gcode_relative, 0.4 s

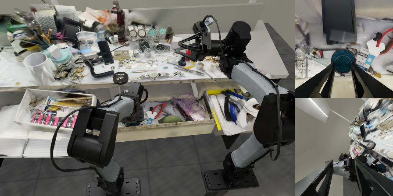R 343 -50 393, 10 99 3, 48 -2 -88, 55. L 295 142 43, 37 0 -93, -1 -100 0, 41. Camera -221 122 812, 63 -6 -77, -9 -100 0

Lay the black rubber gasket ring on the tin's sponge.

T2 G91 G1 X0.4 Y-0.2 Z-9.8 A0.0 B0.0 C0.0 S39.0
